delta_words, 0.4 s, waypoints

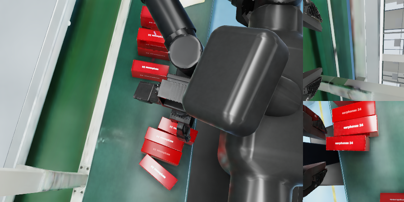R 120 886 174, 23 97 -9, 37 0 93, 53. L -218 715 -125, -87 27 42, 43 -2 90, 82. Camera 994, 0 96 27, 100 0 0

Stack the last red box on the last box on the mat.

R right 16 down 8 near 32 tipaway 0 open 1
